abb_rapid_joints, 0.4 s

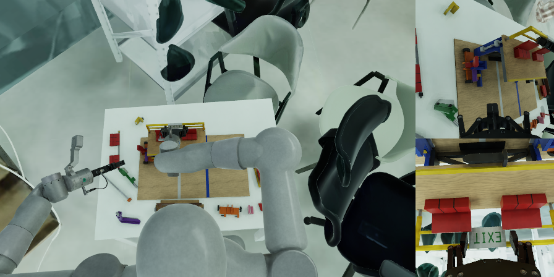R joints 99 -1 -120 -83 -30 13 62, 543 61 191, 71 -2 -71, 3 100 1, 64. L joints -49 84 76 -100 -119 31 -11, 424 276 162, 48 -63 -61, -7 -72 69, 0. Camera 18 -35 1278, 40 -2 -92, -7 -100 -1
T_ROB_R: MoveAbsJ [99.5,-0.6,-119.9,-82.7,-29.6,12.8,61.8], vmax, fine, tool0;
T_ROB_R: g_MoveTo 63.9;
T_ROB_L: MoveAbsJ [-49.2,83.5,75.6,-99.6,-119.1,31.1,-11.5], vmax, fine, tool0;
T_ROB_L: g_MoveTo 0.0;

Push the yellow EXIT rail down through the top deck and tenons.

T_ROB_R: MoveAbsJ [99.8,-0.3,-119.9,-83.9,-29.7,13.3,62.2], vmax, fine, tool0;
T_ROB_R: g_MoveTo 63.8;
